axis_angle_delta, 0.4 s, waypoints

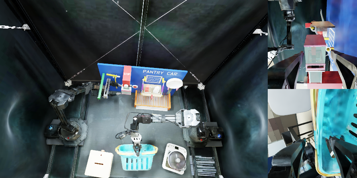R -153 -4 181, -88 -3 -48, 48 -1 -88, 44. L 279 123 202, -8 -99 -10, 100 -8 -1, 53. Camera -231 66 1244, 45 -4 -89, 1 -100 5

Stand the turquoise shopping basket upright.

right position: -0.4 -0.2 -0.4; rotation: -0.93 0.21 0.29 0.7; gripper: 4.4
left position: -3.0 2.5 0.5; rotation: -0.36 -0.69 -0.62 0.8
